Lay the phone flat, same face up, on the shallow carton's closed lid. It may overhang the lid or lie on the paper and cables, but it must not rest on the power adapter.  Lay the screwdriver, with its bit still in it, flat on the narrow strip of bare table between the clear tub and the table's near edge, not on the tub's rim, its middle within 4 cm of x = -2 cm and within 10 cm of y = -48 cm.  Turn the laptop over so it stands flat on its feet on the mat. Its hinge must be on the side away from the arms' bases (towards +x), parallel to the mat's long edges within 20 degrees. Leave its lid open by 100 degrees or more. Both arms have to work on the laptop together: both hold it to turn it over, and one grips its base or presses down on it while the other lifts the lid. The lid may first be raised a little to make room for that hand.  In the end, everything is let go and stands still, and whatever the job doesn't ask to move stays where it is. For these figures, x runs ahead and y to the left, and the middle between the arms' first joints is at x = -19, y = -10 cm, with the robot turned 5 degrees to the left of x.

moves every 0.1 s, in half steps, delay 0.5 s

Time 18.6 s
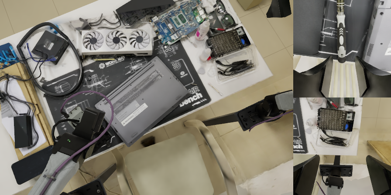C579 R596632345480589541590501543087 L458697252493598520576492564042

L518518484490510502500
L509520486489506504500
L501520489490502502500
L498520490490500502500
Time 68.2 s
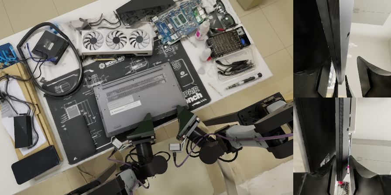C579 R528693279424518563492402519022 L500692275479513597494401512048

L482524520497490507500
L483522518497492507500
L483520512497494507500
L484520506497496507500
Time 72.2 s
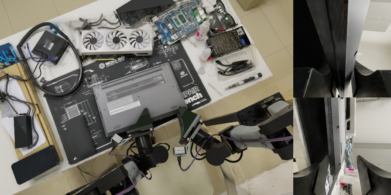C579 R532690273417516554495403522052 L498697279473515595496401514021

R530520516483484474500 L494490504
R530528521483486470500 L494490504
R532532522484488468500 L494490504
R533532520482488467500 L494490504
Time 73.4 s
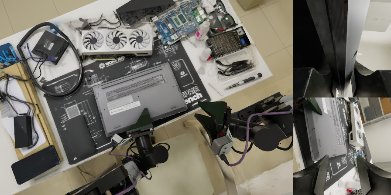C579 R541665274406523525499424565052 L498697279473515595496401514021

R520526505449500481517 L494424504507500503490
R516520503446500483500 L496402503509502504490
R513518501446502488500 L500384500512500503490
R511514501444502492500 L507370494515500501490
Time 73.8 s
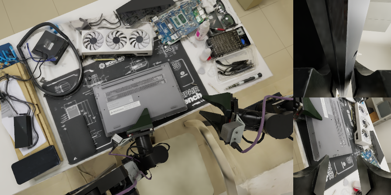C579 R543658277406528520499441581061 L498697279473515595496401514021

R507514499443500493500 L509358485520502496490
R506512501442500497500 L510346478524502491490
R506514492456498495500 L509358480526500483490
R503512488455496497500 L515348467530502474490
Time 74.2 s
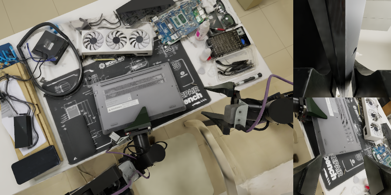C579 R544656281407532516503462592077 L495694281474516595501401517021

R504514486468494494500 L518358471531500468490
R503510495461498497500 L520342457532504464490
R502510492470496497500 L522348466533502458490
R502510490478496496500 L521354474535500454490
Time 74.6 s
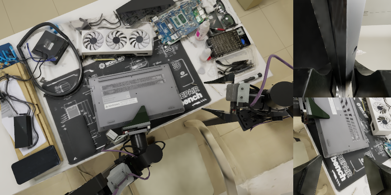C579 R544655285406532513509485598077 L494688280476517596514403520021

R499506493471496502500 L524348458535504450490
R500508496474498499500 L523352465535502448490
R499508497478498499500 L523352469534502445490
R499512488486494496500 L525356485535498444490
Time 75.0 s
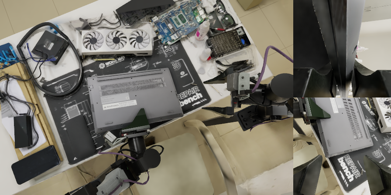C579 R544655285406532509509499600077 L493685276480517596523405521021

R501514489489494495500 L522358491534494441490
R501516494491496496500 L522360491534494441490
R500516496492498494500 L522360491534494441490
R498512504480500500500 L520350467534502441490
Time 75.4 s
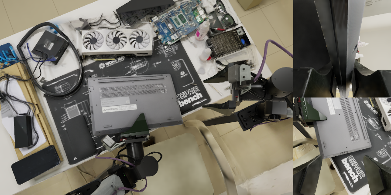C579 R544654285405530507510508599077 L494684272483516597527406520021

R498510504482500500500 L512356475533500438490
R498506504486500502500 L498368486531494439490
R496506500478498505500 L490380475526496444490
R495506506467498509500 L486388454525502448490
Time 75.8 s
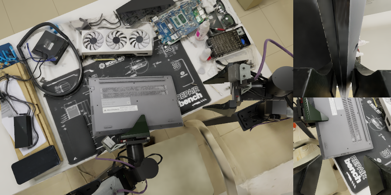C579 R544654284405530505508511599077 L495683271485516598528406520021

R496508509471500506500 L485390457522502448490
R493504506465496508500 L496384447521508446490
R488502501462492511500 L500382445517514444490
R490508502467492509500 L495392454517510446490
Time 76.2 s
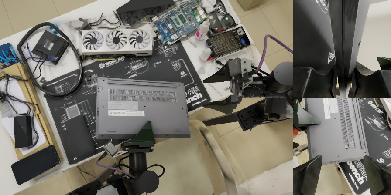C579 R543652286404527503509519598077 L499676265494513599525404515021

R489508504463490509500 L495398449513514449490
R488500501461486513500 L498402444512516450490
R489498504467488509500 L495410454509512453490
R490498502464482510500 L501404447507518452490
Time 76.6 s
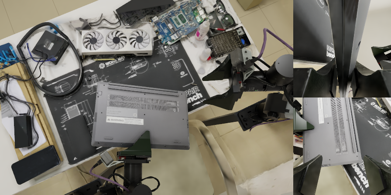C579 R543651289402521502509535593077 L499671255504511599525404510021

R491494500464478510500 L502402448505518452490
R495498502470480508500 L500408453503518451490
R494500499471478506500 L503414457501516452490
R495500496471476506500 L504418464500514453490
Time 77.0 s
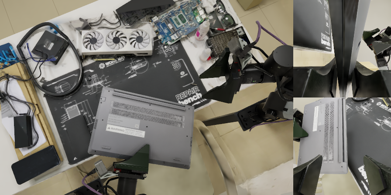C579 R541651293401516497506551586077 L498667244518509598525403505021

R496498498473476505500 L504422469499514455490
R499500497479480503500 L505424476497510454490
R499496497479476503500 L503426488495504454490
R497494501478474501500 L504426495495502454490
